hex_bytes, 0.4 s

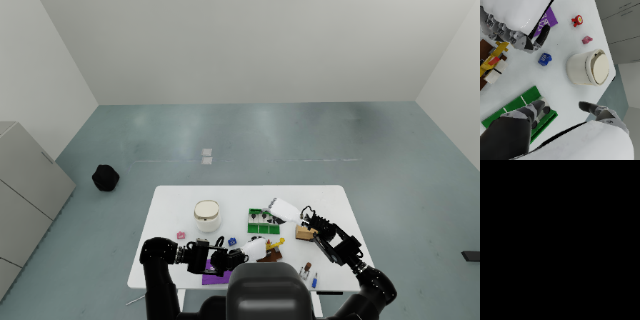R 86 924 514, -70 71 5, -62 -65 44, 43, tips -25 129 203, -31 186 213, -39 127 163, -60 130 156, -81 134 150. L 32 1038 407, -11 95 30, 99 6 15, 23, tips 28 115 189, 30 175 200, 37 127 148, 58 132 141, 79 136 135. Camera 1126, -2 73 68, 100 3 0

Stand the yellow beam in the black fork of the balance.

80080080080080080082880080080080080080080080080080080080080080080080380981A7F880C800FFF800800800800800800800800800800800800800800800
